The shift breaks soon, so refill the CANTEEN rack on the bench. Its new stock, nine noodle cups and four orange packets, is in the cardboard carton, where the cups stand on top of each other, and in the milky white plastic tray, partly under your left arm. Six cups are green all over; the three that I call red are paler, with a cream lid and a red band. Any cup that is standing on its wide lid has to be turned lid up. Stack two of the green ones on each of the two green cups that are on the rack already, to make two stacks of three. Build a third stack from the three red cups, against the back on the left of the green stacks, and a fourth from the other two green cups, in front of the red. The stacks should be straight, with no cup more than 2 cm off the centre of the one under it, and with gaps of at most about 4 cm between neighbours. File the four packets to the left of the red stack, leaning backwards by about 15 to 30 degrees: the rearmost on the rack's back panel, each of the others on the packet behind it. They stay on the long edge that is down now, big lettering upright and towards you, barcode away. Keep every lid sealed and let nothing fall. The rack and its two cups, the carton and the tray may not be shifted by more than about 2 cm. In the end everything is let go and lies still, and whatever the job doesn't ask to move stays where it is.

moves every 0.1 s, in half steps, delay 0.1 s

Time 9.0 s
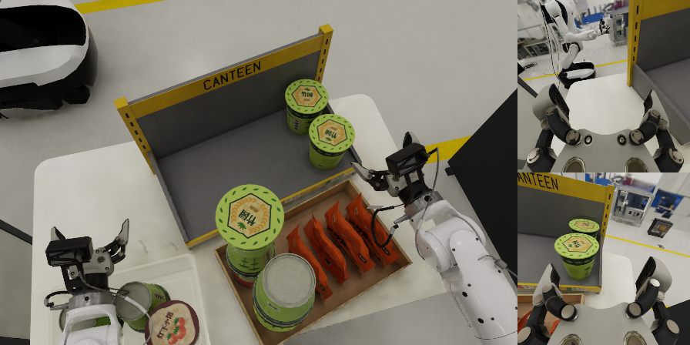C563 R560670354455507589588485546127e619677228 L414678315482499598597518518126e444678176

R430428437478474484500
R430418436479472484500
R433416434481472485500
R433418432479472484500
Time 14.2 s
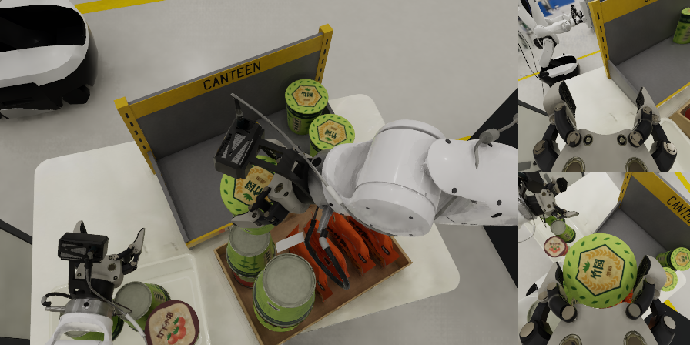C563 R496626314436572529541499591116e608614293 L434667308508521597597520487104e434672171

R543492615500512500490 L586424472476534506500
R543502617499514502490 L586418472478534506500
R543508617499514502490 L586422472478534504500
R545520616498514499490 L587422470478534504500
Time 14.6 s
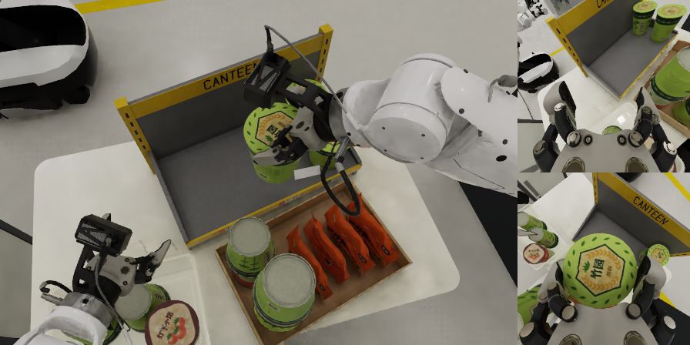C563 R504626337439571534547499588116e611613292 L452654302531541586590516460104e423665179

R545526616498516501490 L588424466478534506500
R542534611499518502490 L591428463478534506500
R541540609500518500490 L593430461479532507500
R538546604498516499490 L597436456481530507500e460424595
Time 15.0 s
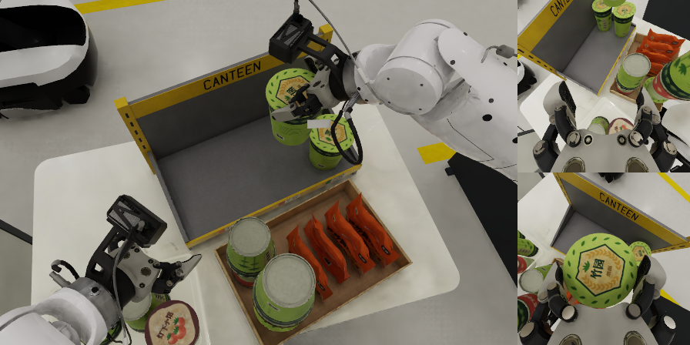C563 R513632360443571541557499582116e610615293 L471641293548556567578508437104e413655196

R538550604498518501490 L600438451481530507500e469420597
R539554602498518499490 L602452445482528512500
R539556602500518500490 L608454444485526508500
R537546593500516500490 L602466447490522508500e511440588
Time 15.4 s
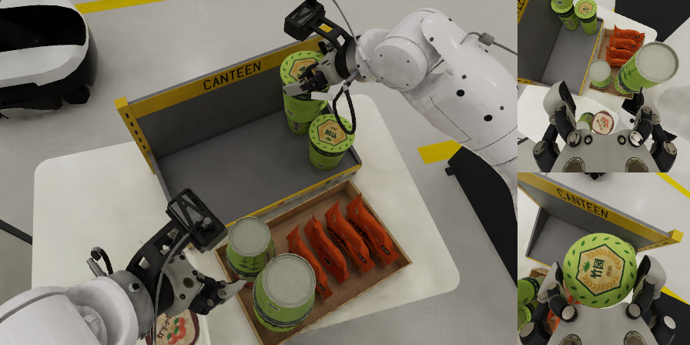C563 R520641378447571547565499576116e605616294 L490632283556566550566502425104e410644213

R534540582498516499490 L592474450492520508500e508432571
R525526561499512502490 L566486462496514507500
R517514544499508502490 L549492472499510504500
R510506523 L525498486e499474512
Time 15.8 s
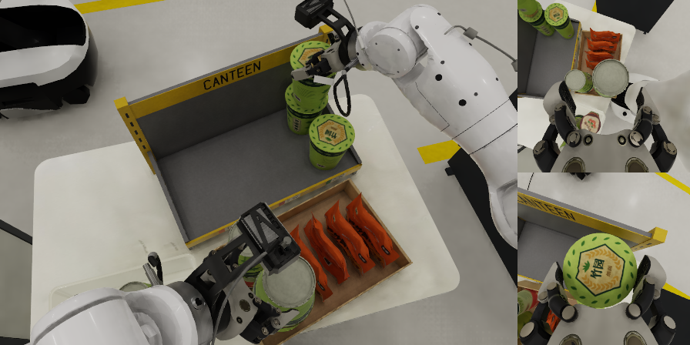C563 R526649394452571551572499569115e597617296 L507628274559571539556499417104e413634228

R502498509 L507500496e492478500
R499496502
R499496502
hold
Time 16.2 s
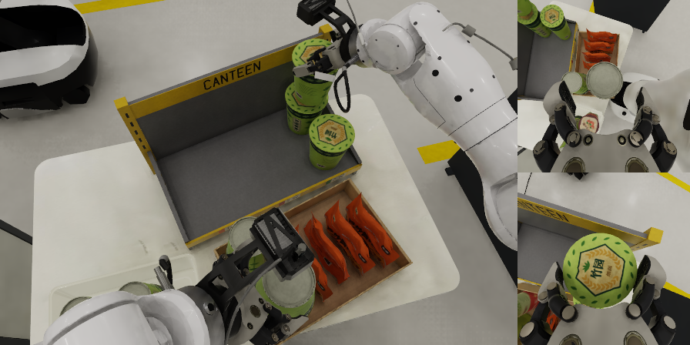C563 R526648395452571551573500569115e595617296 L508628273559571538555500417104e413632228

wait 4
R494524507 L509516505
R491546512 L518528509
R494544507 L515524504e489480493
R502522501 L515524504e486472492
L512528509
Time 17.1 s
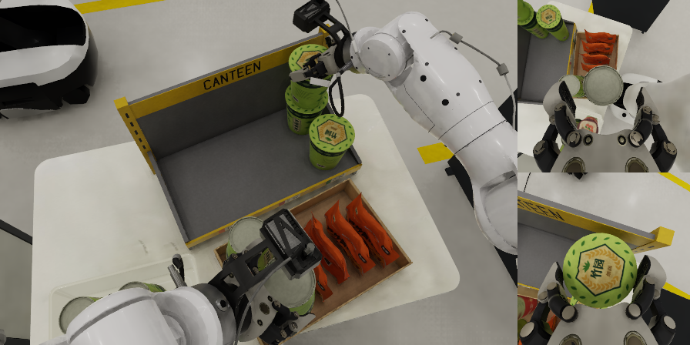C563 R525654397452571551573500569115e593618296 L511632275559571539555500417104e412631228

L515530506
L513524506e494482498
L512518503e490474497
L503516505
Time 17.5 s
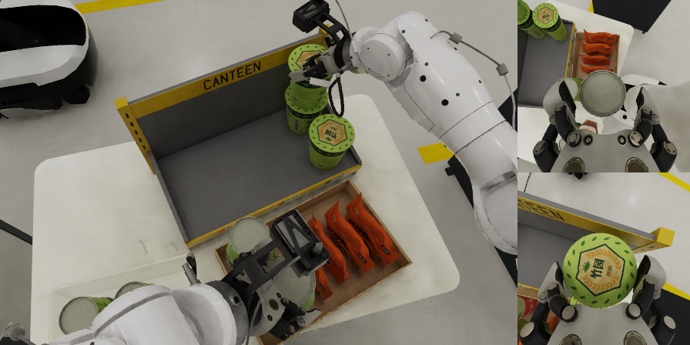C563 R525654397452571551573500569115e593618296 L514636276559571538555500416104e411629227

L505514504
L507514506
L507514504e499486504
L507512504e497482503
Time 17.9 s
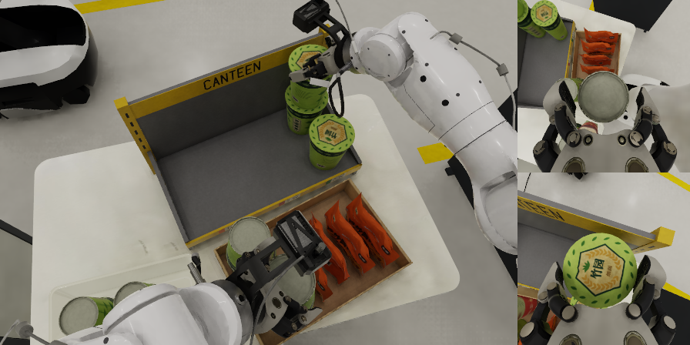C563 R525654397452571551573500569115e593618296 L515640277559571538555500416104e410627227

L501506504
hold
hold
hold
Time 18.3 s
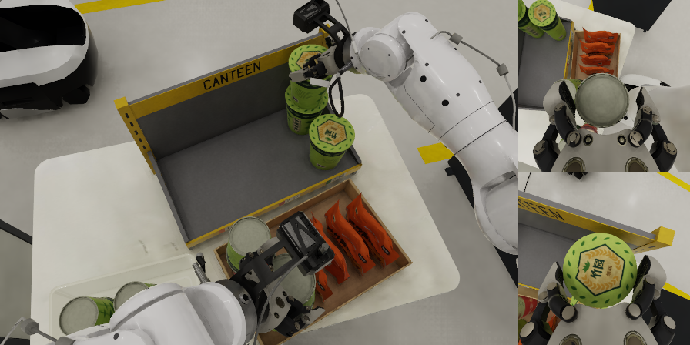C563 R525654397452571551573500569115e593618296 L515640277559571538555500416104e410626227

R500500500501500498514 L499500502499498502460
R500500500501500498511 L499500502499498502460
R500500500500500500510 L500500500500500500460
L500500500500500500460
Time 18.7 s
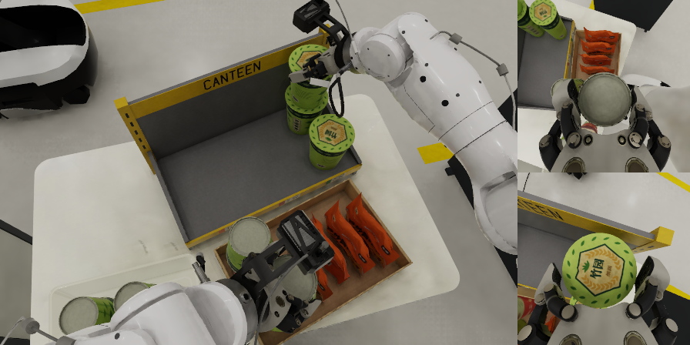C563 R525654397452571551573499569125e593618296 L515640278558572539555500417083e410626227

L500500500500500500460
L500500500500500500460
hold
R506486493 L500484500
R511472489 L500468500
